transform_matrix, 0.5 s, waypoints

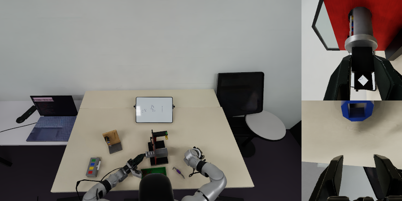R 321 -317 45, 29 -58 -76, 89 46 -1, 42. L 305 59 98, 62 -78 1, 0 -1 -100, 26. Camera -55 12 1009, 67 -2 -75, -5 -100 -2
right matrix: -0.355 0.889 0.288 0.321 0.672 0.458 -0.582 -0.317 -0.649 -0.013 -0.760 0.045; gripper: 0.042
left matrix: -0.785 0.003 0.620 0.305 -0.620 -0.009 -0.785 0.059 0.003 -1.000 0.008 0.098; gripper: 0.026

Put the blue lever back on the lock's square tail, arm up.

right matrix: -0.356 0.889 0.287 0.320 0.673 0.457 -0.582 -0.317 -0.649 -0.014 -0.761 0.045; gripper: 0.041
left matrix: -0.784 0.002 0.621 0.306 -0.621 -0.004 -0.784 0.045 0.000 -1.000 0.004 0.099; gripper: 0.000
